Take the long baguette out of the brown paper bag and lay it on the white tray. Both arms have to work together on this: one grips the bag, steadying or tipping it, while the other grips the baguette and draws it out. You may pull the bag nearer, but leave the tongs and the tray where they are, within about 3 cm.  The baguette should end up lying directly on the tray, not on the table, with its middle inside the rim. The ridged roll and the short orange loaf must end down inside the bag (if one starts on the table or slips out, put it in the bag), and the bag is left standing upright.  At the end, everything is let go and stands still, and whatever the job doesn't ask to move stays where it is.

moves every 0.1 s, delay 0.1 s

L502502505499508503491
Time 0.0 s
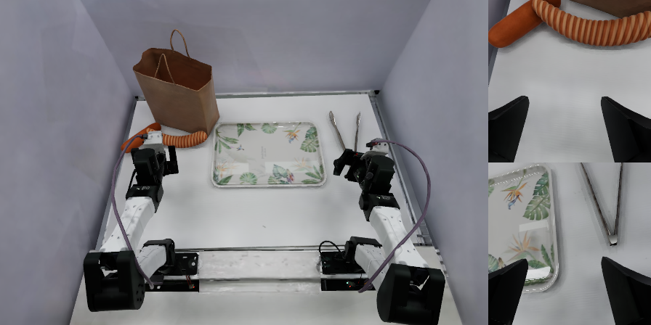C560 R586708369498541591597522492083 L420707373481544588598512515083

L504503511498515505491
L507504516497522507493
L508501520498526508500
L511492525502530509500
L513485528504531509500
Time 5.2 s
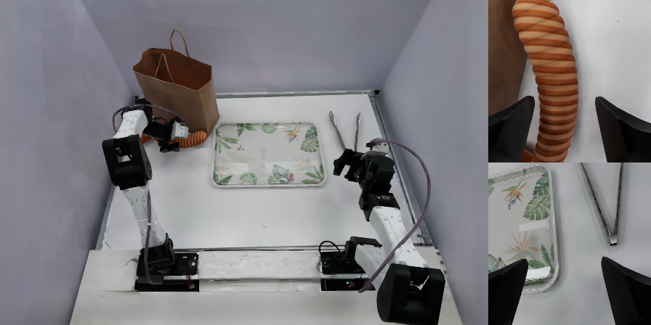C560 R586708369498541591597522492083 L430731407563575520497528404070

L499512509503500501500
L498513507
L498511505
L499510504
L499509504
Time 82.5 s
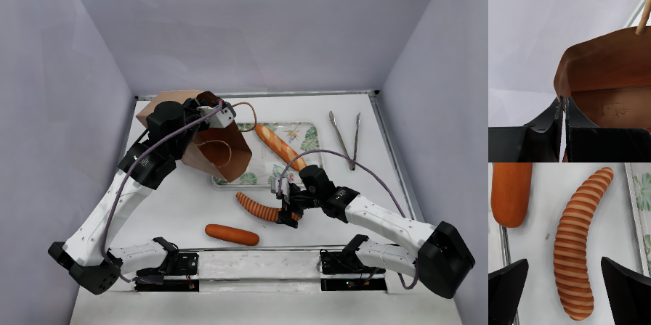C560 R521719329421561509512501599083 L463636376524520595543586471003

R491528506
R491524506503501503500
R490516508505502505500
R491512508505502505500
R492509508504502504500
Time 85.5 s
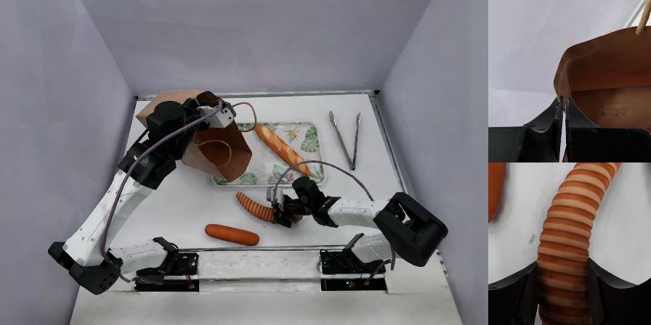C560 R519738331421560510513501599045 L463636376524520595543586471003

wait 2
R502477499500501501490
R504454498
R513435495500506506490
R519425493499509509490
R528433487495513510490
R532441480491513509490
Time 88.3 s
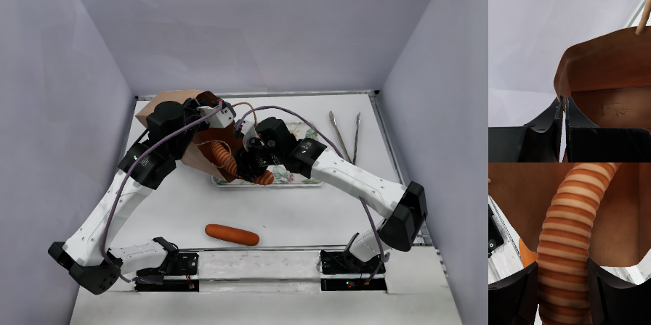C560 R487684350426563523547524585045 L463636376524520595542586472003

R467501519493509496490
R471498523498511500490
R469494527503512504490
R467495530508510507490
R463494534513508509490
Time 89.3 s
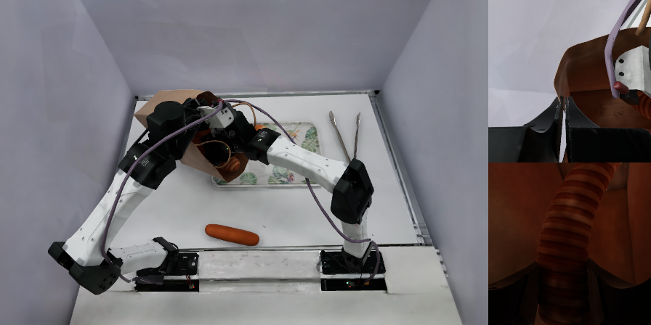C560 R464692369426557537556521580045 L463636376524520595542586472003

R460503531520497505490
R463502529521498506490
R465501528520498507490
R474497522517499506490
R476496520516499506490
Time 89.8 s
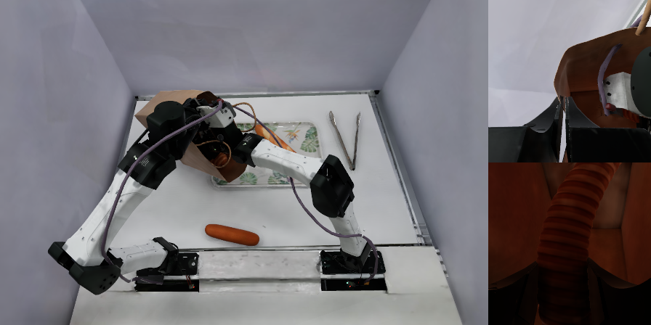C560 R453698378423547543553509584045 L463636376524520595543586471003

R478496518515499506490
R478496517514499507490
R482496513512499506490
R484496512511499505490
R486498511510499505490
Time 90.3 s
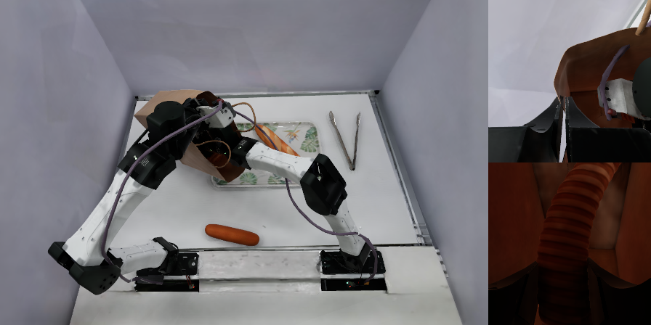C560 R449699382420539546551503586045 L463636376524520595543586472003

R486500511509500504490
R487502511509500504490
R488504510509500504490 L502500500
R489505510509500504490 L503500500
R491505509507500503490 L503501499
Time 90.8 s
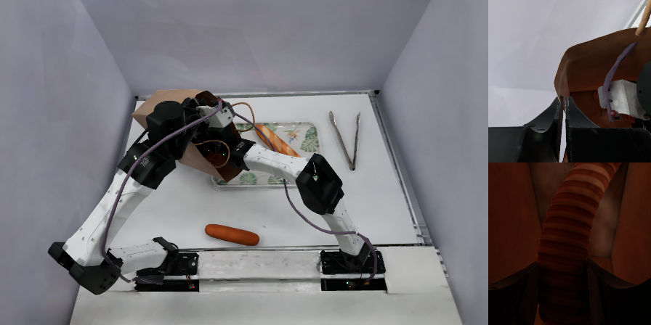C560 R446699385418532548551500586045 L462636376522520595542587472003

R493506507506500501490 L503501500
R495505505504500500490 L503501500
R496506504503500500521 L504501500
R496505504503500500521 L503501500
R496505504503500500517 L503500500
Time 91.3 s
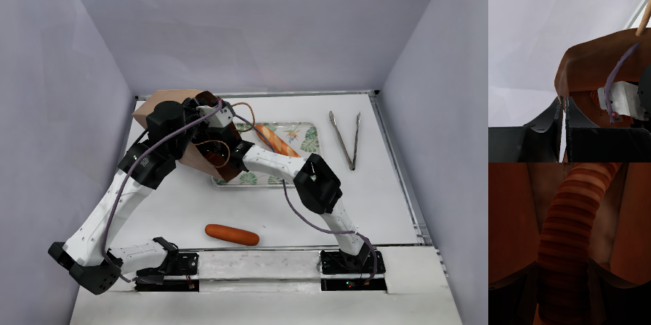C560 R445699386418529548550499586064 L463636376525520595544585471003

R497503503
R498498502 L497499501501498503498
R499493502 L497499501501498503498
R499493501 L496499501501498503498
R499494500 L496499501
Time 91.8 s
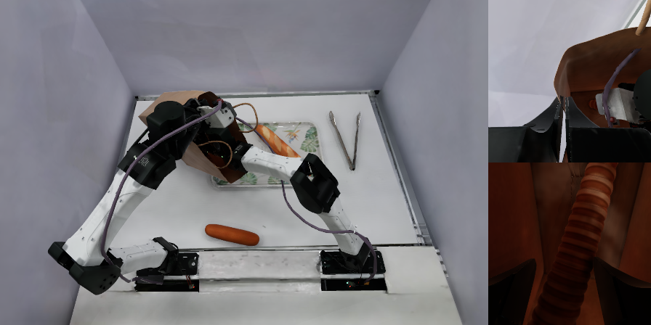C560 R444702386418529549550497587065 L464636376526520594544585470003

R499495500 L496499501
R500496500 L497499501
R499496500 L497499501
R499496499 L498499500
R499496499
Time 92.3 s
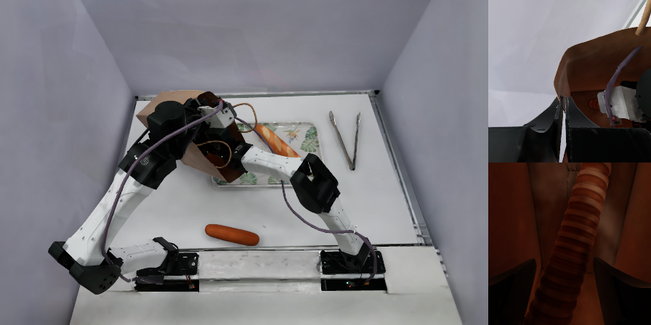C560 R444702387418529549550496586065 L464636376525520595542586471003

R499496500
R499496499
R499496499
R500498499
hold
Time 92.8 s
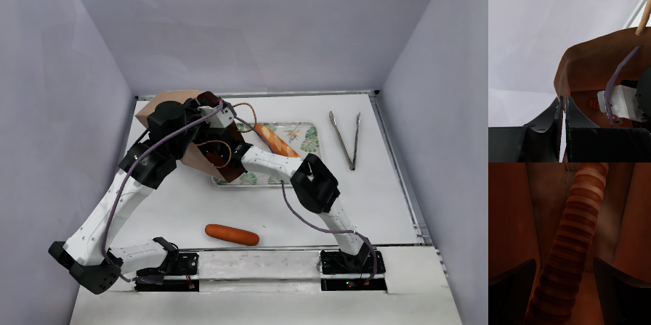C560 R444701387418528549550496586065 L463636376524520595542586471003

hold
R500498499
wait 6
R507490493497499496500
R515481487495497493500
R524473479492496490500
R530465473492496491500
R534465469491497493493
R537475466490497495493
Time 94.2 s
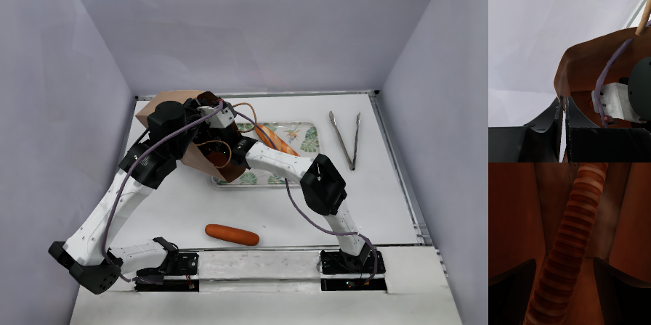C560 R451691382419536547549498587064 L463636376524520595542586471003

R529496473490498495486
R530513470486498495486
R530519469484498496486
R527523472485498496486
R529512470486497500488
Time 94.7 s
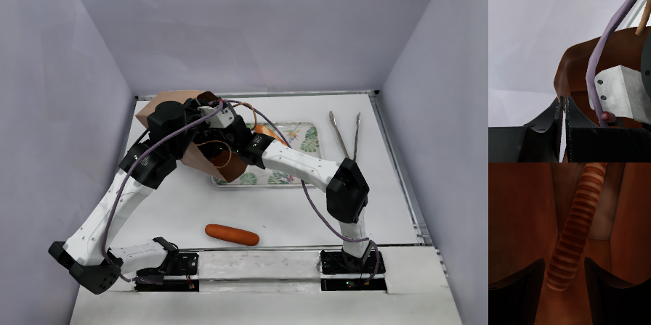C560 R461687371420543542548505588041 L463636376524520595542586471003

R530501469486497504492
R527504473487498504500
R527500471489500508500
R528499472491502511500
R528504473492503510500
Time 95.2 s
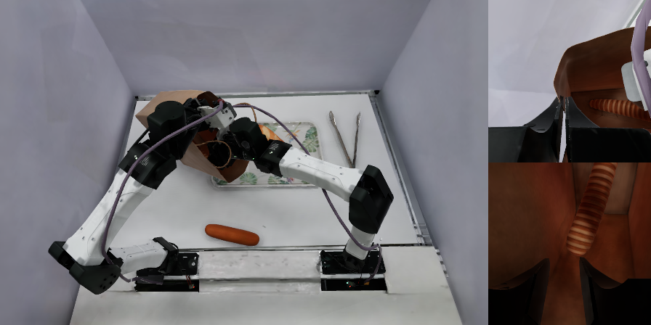C560 R471686360417542536546517587034 L463636376524520595542586471003

R530497475495503511500
R529490479499503512500
R533492479501503511500
R536492480503503508500
R537491482505503505500
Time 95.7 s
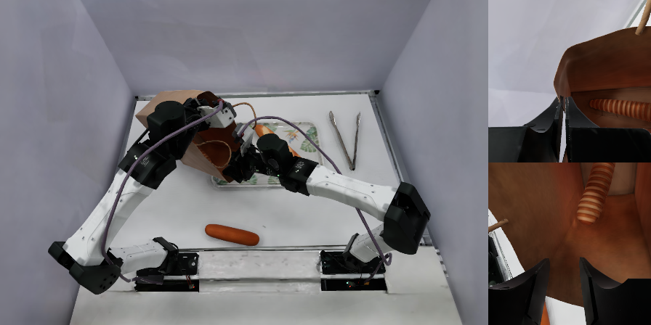C560 R484682350414533538546523585034 L463636376524520595542586471003

R539493483506503503500
R540497483508502499500
R540501482509502496500
R539506482510501493500
R533525477506499489526
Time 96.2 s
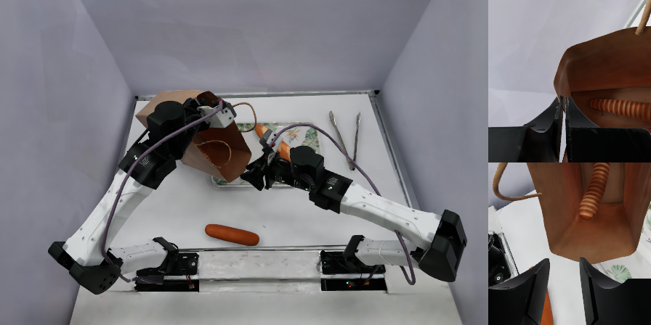C560 R498671342412520543546516587034 L463636376524520595542586471003

R525544472502497485526
R518556473498497482520
R511564473496496480525
R508565475496496480524
R506563475496496481518
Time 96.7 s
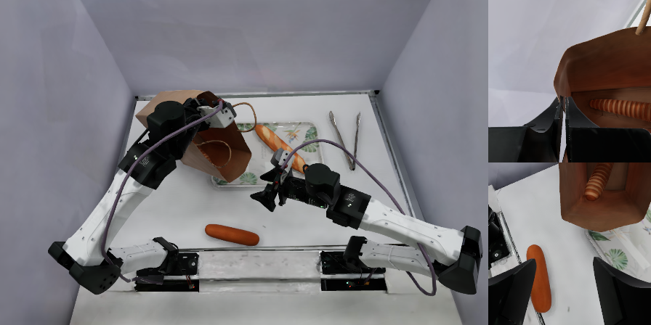C560 R504679330412527539542509590081 L463636376524520595542586471003

R500563476496495481500
R495562478497495481500
R491561480497495481500
R488562481498494481500
R485562483498494480500
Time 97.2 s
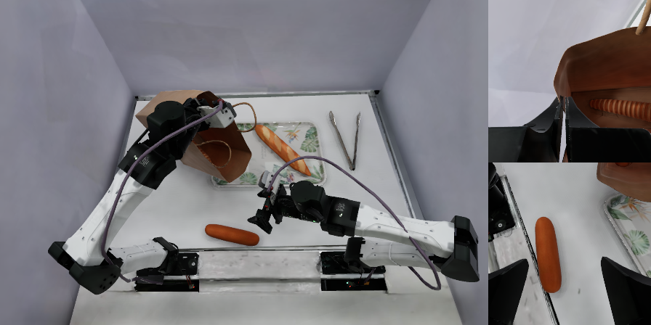C560 R500694320414542529535505594083 L463636376524520595542586471003

R485557485499494482500
R489542490500496487500
R490530493500497491500
R489522495501497494500
R488521494501497494500
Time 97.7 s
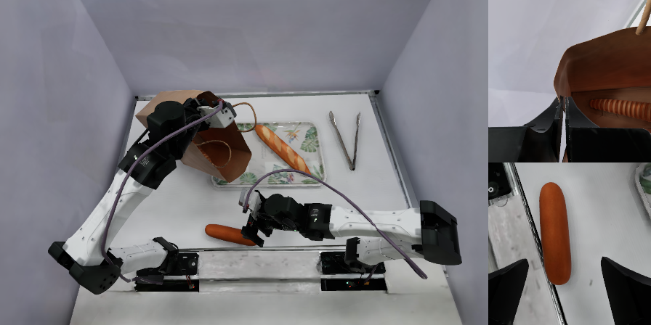C560 R496710314422558522529503596083 L463636376524520595542586471003

R488520495501497495500
R490516496501498495500
R491513498501498496500
R492512499501498497500
R493513499501498497500
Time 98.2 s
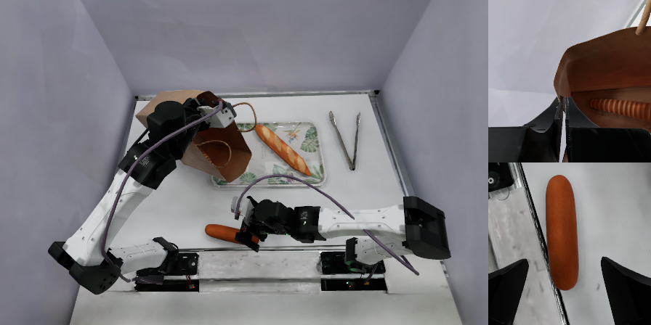C560 R493714312424562519526502597083 L463636376524520595542586471003

R494514498501498496500
R494514497500498496500
R495511498501498496500
R497509500
R499508501
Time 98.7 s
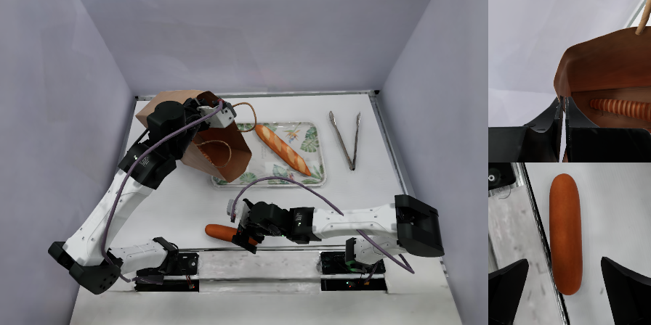C560 R491716311425563518524501597083 L463636376524520595542586471003

R499508501
R500509501
R500508501
R500504501
hold
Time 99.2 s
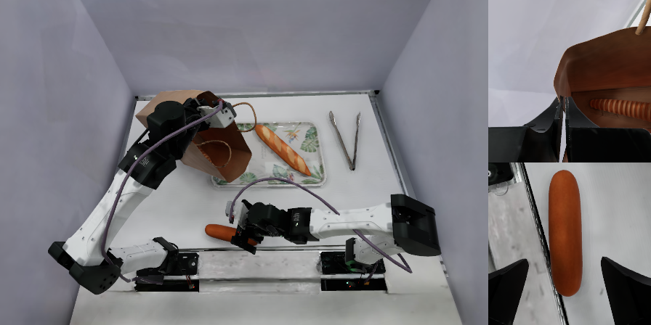C560 R491718311426565518524500597083 L463636376524520595542586471003

hold
hold
R497511500
R494523500499498501500
R495534500
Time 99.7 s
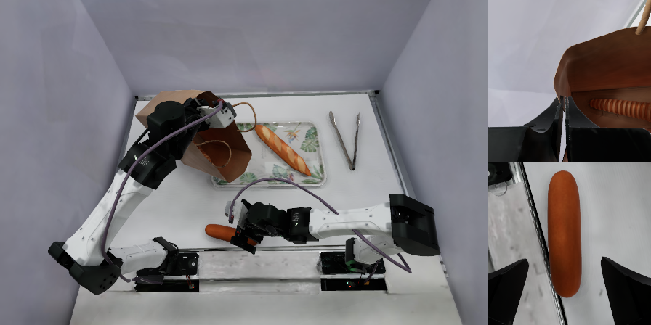C560 R489719311425564518524500597083 L463636376524520595542586471003

R500540499
R505534499
R503525499
R502519499
R503519499
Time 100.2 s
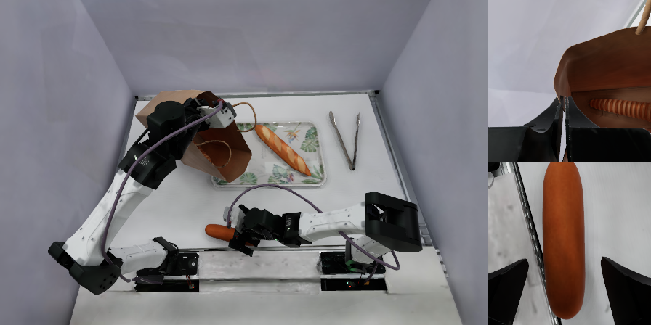C560 R488729311425564518523499597083 L463636376524520595542586471003

R506520499
R507518498
R507516498
R507517498
R508518498
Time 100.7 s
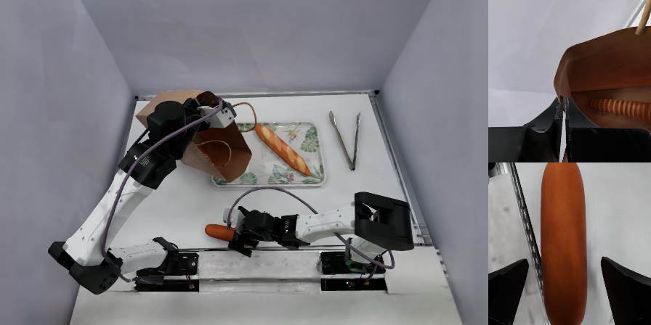C560 R487733312424563519523499597083 L463636376524520595542586471003

R509518498498499498500
R510515498498499498500
R509511498
R509510498498499498493
R510510497498499497493
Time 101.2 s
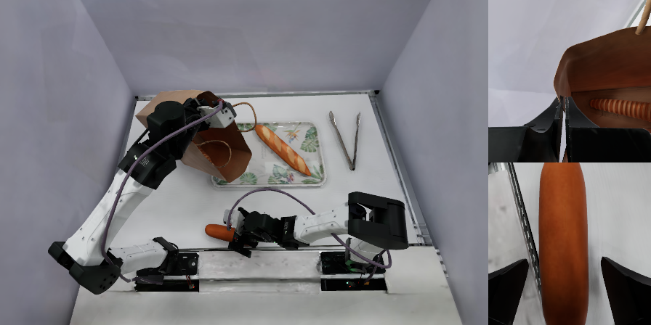C560 R487735312424562519523499597082 L463636376524520595542586471003

R510510498498499497486
R510510497498499497486
R507507498498499498486
R503503499499500499486
R501501500499500500486
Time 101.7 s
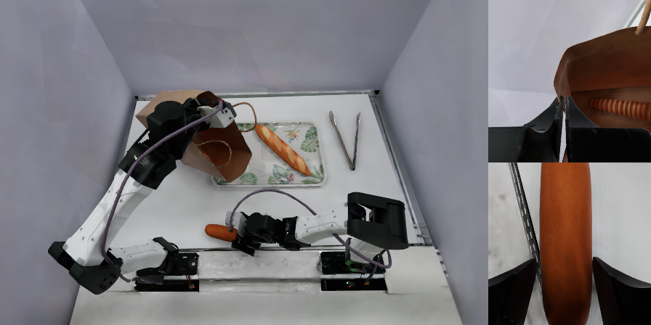C560 R490737310425564516521500598059 L463636376524520595542586471003

R500500500500500500486
R500500500500500500486
R500500500500501500486
R500500500500501500486
R500500500500501500486
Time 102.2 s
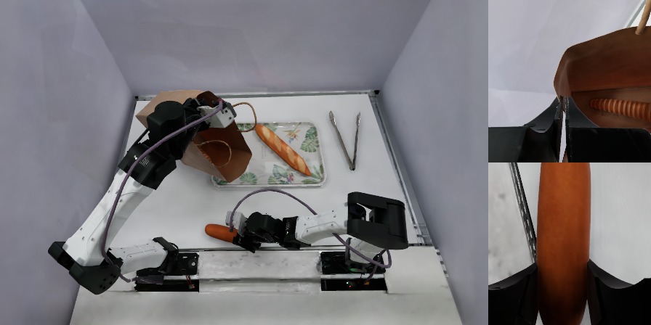C560 R490737310425564516521500598041 L463636376524520595542586471003

R500500501500501500486
R500500501500501500493
R500500501500501500493
R500500500500500500493
hold
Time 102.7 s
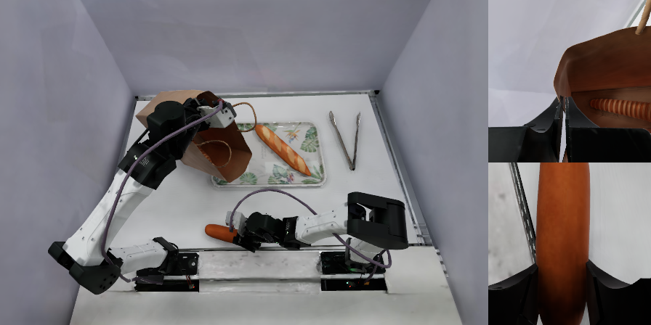C560 R490737310425564516521500598040 L463636376524520595542586471003

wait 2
R503478500500501501490
R506456501
R521439504500505505490
R531428509500508509490
R543432511499511511490
R554446512498512508490
